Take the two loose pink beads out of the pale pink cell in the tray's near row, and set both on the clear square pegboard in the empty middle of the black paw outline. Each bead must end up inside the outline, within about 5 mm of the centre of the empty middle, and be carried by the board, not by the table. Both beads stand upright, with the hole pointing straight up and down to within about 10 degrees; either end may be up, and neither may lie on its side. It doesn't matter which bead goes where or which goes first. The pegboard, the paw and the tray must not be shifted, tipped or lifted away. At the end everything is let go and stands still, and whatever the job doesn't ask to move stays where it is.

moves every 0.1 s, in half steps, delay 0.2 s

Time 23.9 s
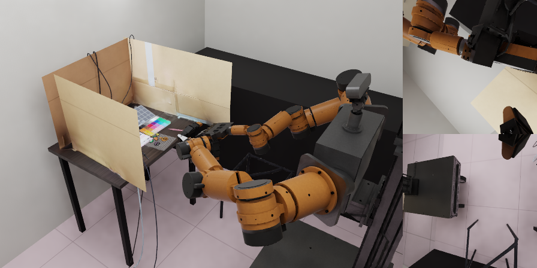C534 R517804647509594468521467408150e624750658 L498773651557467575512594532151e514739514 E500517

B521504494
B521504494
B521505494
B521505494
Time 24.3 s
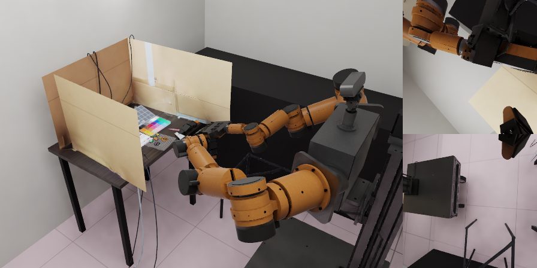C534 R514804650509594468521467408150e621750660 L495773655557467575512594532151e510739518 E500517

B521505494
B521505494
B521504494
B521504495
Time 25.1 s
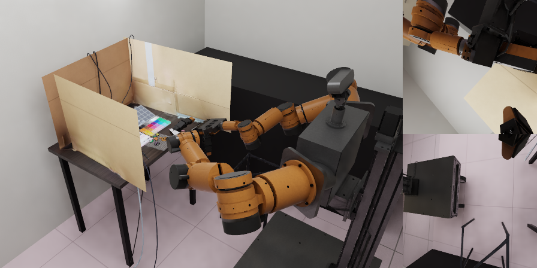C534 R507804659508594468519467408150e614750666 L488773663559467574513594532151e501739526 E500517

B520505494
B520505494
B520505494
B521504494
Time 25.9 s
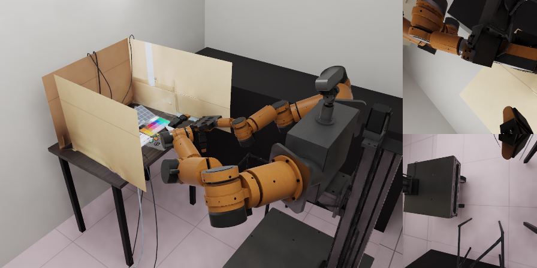C534 R501804666507594468517467407150e608750672 L482773671560467573513594532151e492739533 E500517

B521505494
B521505494
B521505494
B521505494
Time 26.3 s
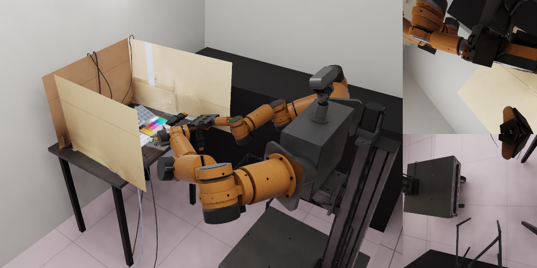C534 R498804670507594468516467407150e605750675 L479773675561467572513594531151e487739537 E500517

B521505494
B521504494
B521504494
B520504494
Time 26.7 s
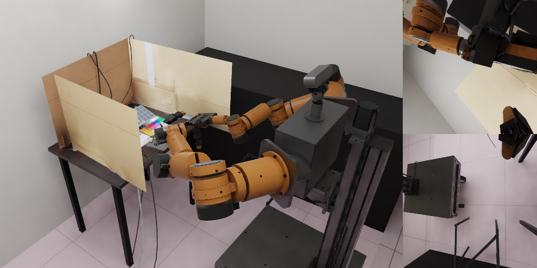C534 R494804674507594468515467407150e602750677 L476773679561467572514594531151e483739541 E500517

B520505495
B520505495
B521505494
B521505494
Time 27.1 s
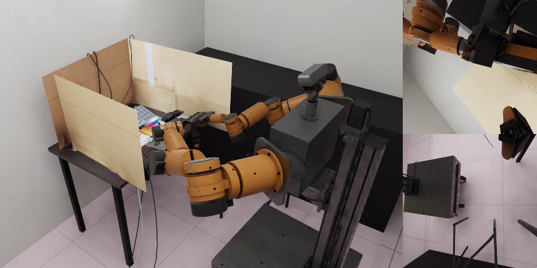C534 R491804678507594468514467407150e599750680 L473773683562467571514594531151e479739545 E500517

B521505494
B521505494
B521505494
B521504494
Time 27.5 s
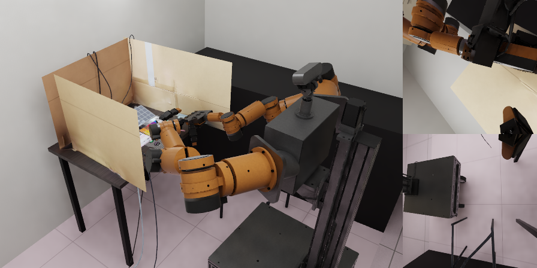C534 R488804682506594468514467407150e595750683 L470773687563467571514594531151e474739549 E500517

B521504494
B521504494
B521505494
B520505494
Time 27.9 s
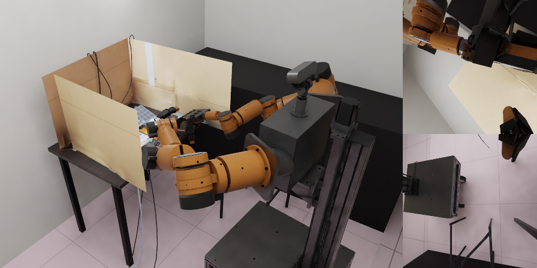C534 R486804685506594467513467406150e593750686 L467773691563467570515594531151e471739553 E500517

B520505494
B520505495
B521505495
B521504494
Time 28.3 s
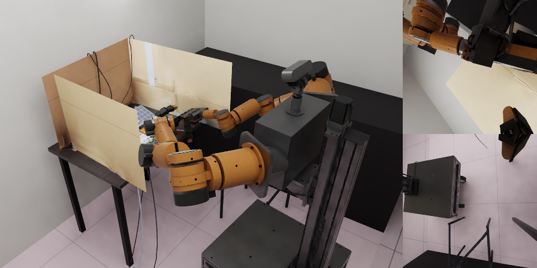C534 R482804690506594467512467406150e589750689 L464773696564467569515594531151e466739558 E500517

B521504494
B521504495
B521503497
B520503498
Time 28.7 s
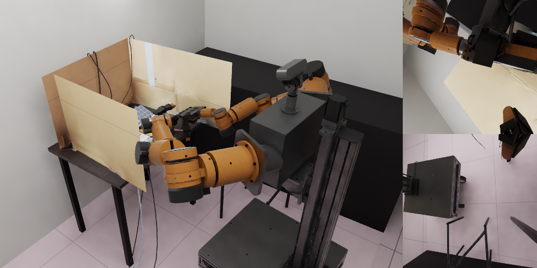C534 R479804694505594467511467406150e586750692 L461773700565467569515594531151e462739562 E500517

B520502499
B520502499
B521501499
B521501499
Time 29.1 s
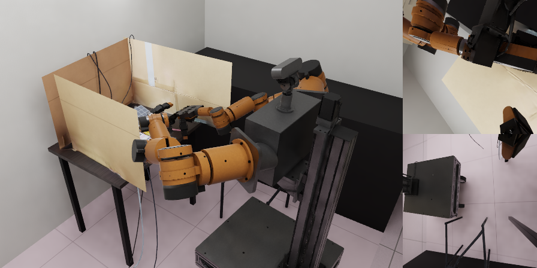C534 R476804697505594467511467406150e583750695 L457773703565467569515594531151e458739565 E500517

B521500500
B521499500
B521499500
B521498500
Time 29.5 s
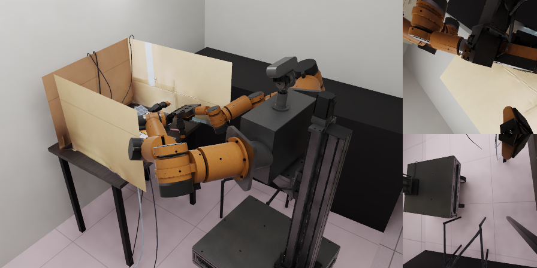C534 R472804700505594467511467406150e579750698 L453773706565467568515594531151e453739568 E500517

B516498500
B511498500
B506498500
hold
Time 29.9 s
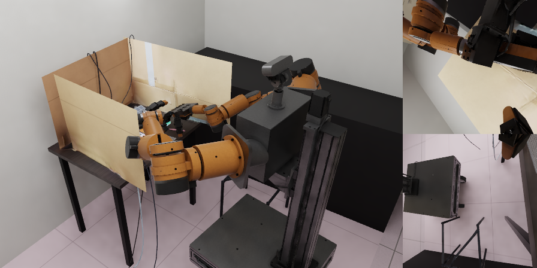C534 R468804703505594467511467406150e575750701 L449773709565467568515594531151e450739571 E500517

hold
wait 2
L506498500e506508500
L517494501501502499500e518520500
L517494498e531532499
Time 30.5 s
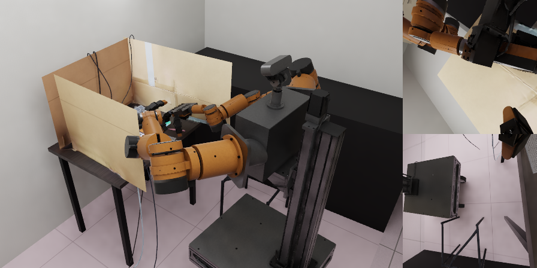C534 R467804704505594467511467406150e574750702 L449773710565467568515594531151e449739572 E500517

L502500493e537538496
L484508488e534534496
L479512489499496499500e523522496
L490508495e509508498
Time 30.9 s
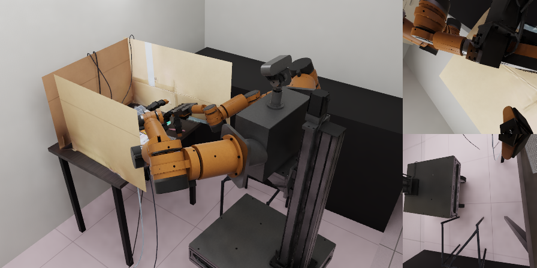C534 R467804704505594467511467406150e574750702 L450772709566467567515594531151e456745571 E500517

hold
hold
hold
hold
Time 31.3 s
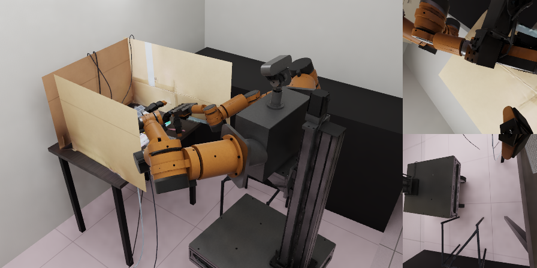C534 R467804704505594467511467406150e574750702 L448773708565467569515594531151e458748571 E500517

B504502500
B506506499
B508509499
B509513500
B508511500
B505509500
B503506500
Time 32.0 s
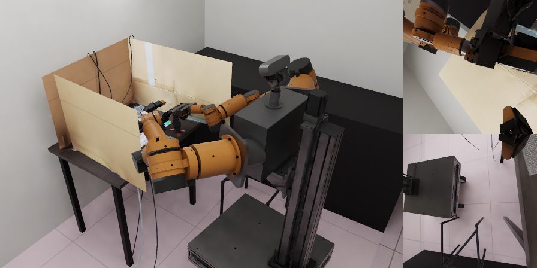C534 R465804704505594467511467406150e573750702 L446773708565467569515594531151e456748571 E500517

hold
hold
hold
hold
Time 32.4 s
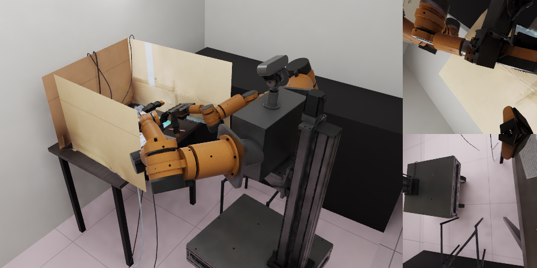C534 R464804703505594467511467406150e571750701 L445773708565467569515594531151e454748571 E500517

R500502500e499502499 L500502500e500502500
R500504500e499504499 L500504500e500504500
R500506500e499506499 L500506500e500506500
R500506500e499506499 L500506500e500508500
R500506500e497508500 L500506500e500510500
R500506500e499508501 L500506500e500512500
R500506500e497506500 L500506500e500510500
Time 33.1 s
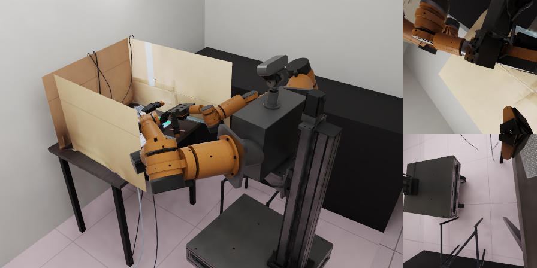C534 R464805703505594467511467406150e571751701 L445774708565467569516594531151e455748571 E500517

R500506500e499506499 L500504500e500508500
R500506500e499508499 L500506500e500508500
R500506500e499508501 L500506500e499510501
R500506500e497508503 L500506500e499512501
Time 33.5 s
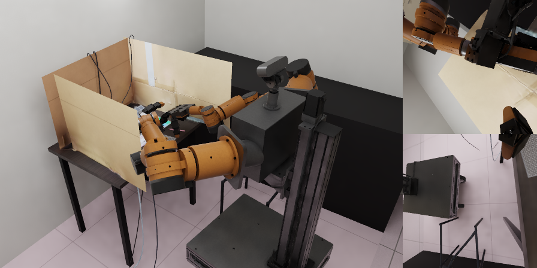C534 R464806703505594467511467406150e571752701 L445775708565467569515594531151e455749571 E500517

R500506500e497508500 L500506500e500510500
R500506500e499506499 L500506500e500508500
R500506500e497506500 L501506501e499508501
R500506500e497508503 L500506500e499510501
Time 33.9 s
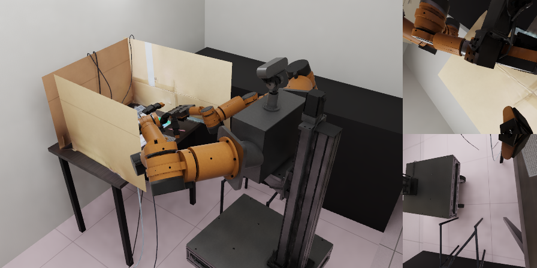C534 R464807703505594467511467406150e571753701 L445776708565467569515594531151e455750571 E500517

R499506501e499506499 L500506500e500510500
R500506500e499506499 L500506500e500508500
R500506500e499506501 L500506500e500510500
Re499506501 Le499508501
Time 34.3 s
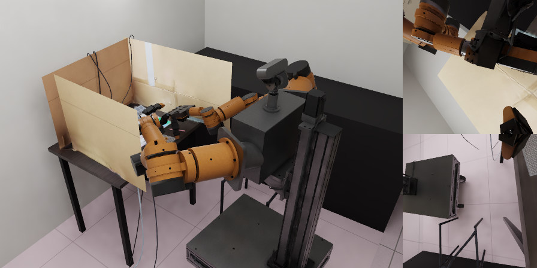C534 R464808703505594467511467406150e571754701 L445777708565467569515594531151e455751571 E500517

Re499504499 Le500504500
Re499500499 Le500500500
Re499500499 Le500500500
Re499500499 Le500500500
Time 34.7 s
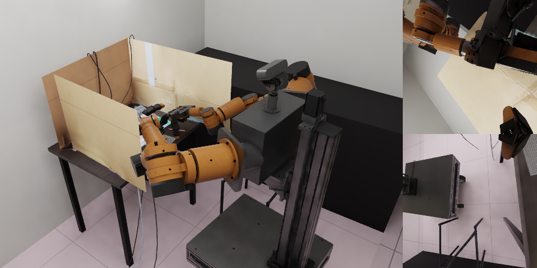C534 R464809703505594467511467406150e571754701 L445777708565467569516594531151e454752571 E500517

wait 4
R499502499 L499502501
R497502497 L499504501
hold
R497500497 L501504501
R496500496 L501506501
R499500496 L499504501e482496498
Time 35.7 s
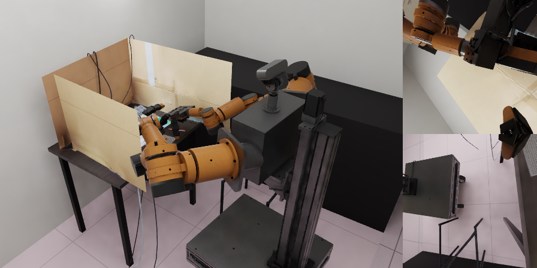C534 R463809703505594467511467406150e571754701 L445778708565467569515594531151e454752571 E500517

R497502497 L499504501e479494497
R497502497 L499506501
R497500497 L500504500
L500502500
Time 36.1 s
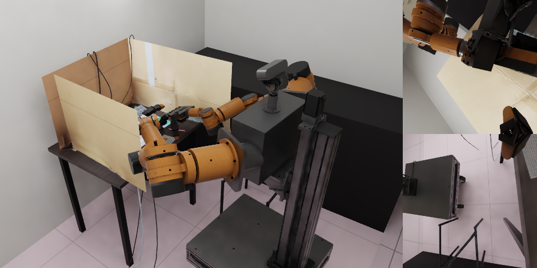C534 R463809702505594467511467406150e570754700 L445779708565467569516594531151e452751571 E500517

L499504501
hold
hold
L500504503
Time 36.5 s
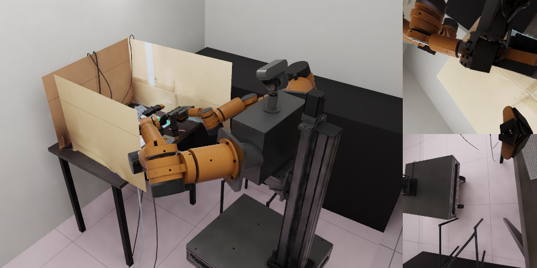C534 R462809702505594467511467406150e570754699 L445779708565467569515594531151e452751571 E500517

L500504503e486492499
Le485494498
L497504500
L499504501
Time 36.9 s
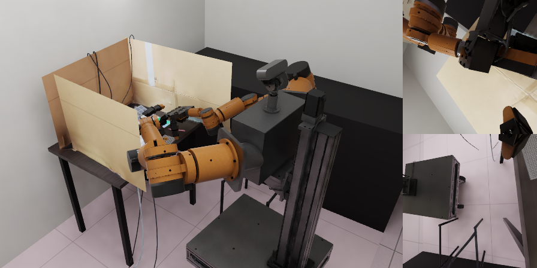C534 R462809702505594467511467406150e570754699 L445779709564467569516594531151e451750571 E500517

hold
hold
L499504501
L499504501
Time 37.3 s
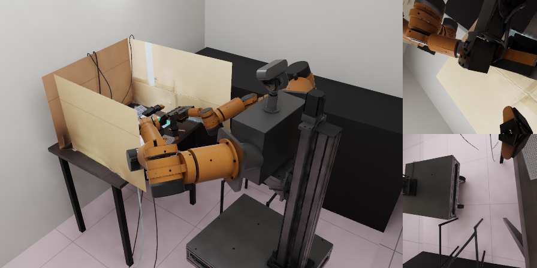C534 R462809702505594467511467406150e570754699 L445780709565467569516594531151e450749571 E500517

hold
L500504500
L499504501
L499504501e490492501
hold
